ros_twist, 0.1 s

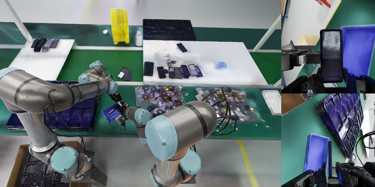R 341 90 128, 52 53 -67, 48 47 74, 26. L 390 84 104, -47 -47 -74, 53 53 -67, 52. Camera -161 -42 1039, 57 -2 -82, 1 -100 3

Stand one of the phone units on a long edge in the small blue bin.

right_twist: {linear: {x: 0.004, y: 0.005, z: -0.006}, angular: {x: 0.00, y: 0.00, z: 0.00}}
right_gripper: {position: 0.026}
left_twist: {linear: {x: 0.000, y: 0.000, z: 0.000}, angular: {x: 0.00, y: 0.00, z: 0.00}}
left_gripper: {position: 0.035}
